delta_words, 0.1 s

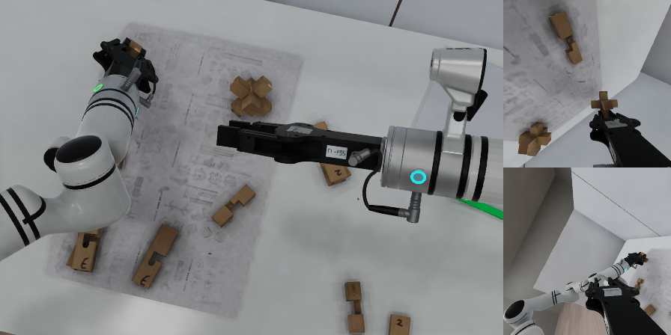R -14 588 213, -96 17 20, 25 85 46, 30. L -172 856 436, -1 64 76, -78 -48 40, 19. Camera 949, 0 96 29, 100 0 0

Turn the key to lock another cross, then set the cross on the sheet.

R right 0 tipaway 0 open 1 L left 3 down 29 away 11 ccw 1 tipleft 7 close 19
